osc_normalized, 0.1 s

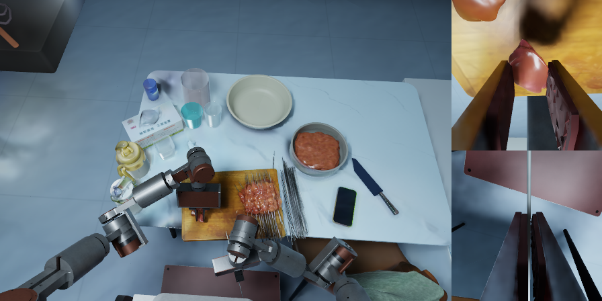R 222 -56 45, 0 0 -100, -31 95 0, 2. L 392 85 71, -39 -1 -92, 4 -100 0, 18. Camera 42 -32 1258, 47 3 -88, 6 -100 0

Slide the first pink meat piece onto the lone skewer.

[0.000, 0.000, 0.000, 0.000, 0.000, 0.000, 1.00, -0.004, -0.012, -0.012, 0.000, 0.000, 0.000, 0.67]
